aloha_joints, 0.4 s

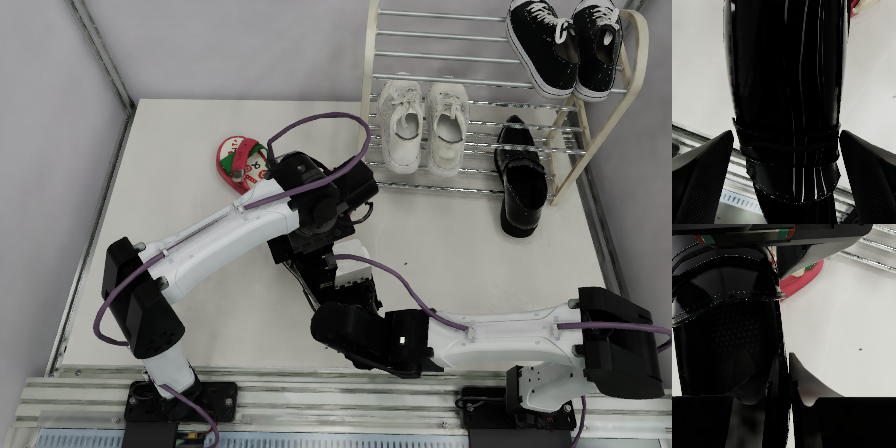R joints 81 84 51 -7 62 30, 189 13 185, 92 24 -30, 28 -95 11, 7. L joints -53 99 97 -82 -28 -76, 240 80 210, 43 20 -88, 43 -90 1, 86. Camera -170 26 975, 50 1 -86, 2 -100 0
[-0.919, 1.734, 1.694, -1.433, -0.490, -1.333, 0.99, 1.417, 1.470, 0.898, -0.126, 1.078, 0.521, 0.08]

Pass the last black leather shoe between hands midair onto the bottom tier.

[-0.936, 1.721, 1.798, -1.518, -0.663, -1.329, 1.00, 1.483, 1.344, 0.775, -0.243, 1.096, 0.654, 0.00]
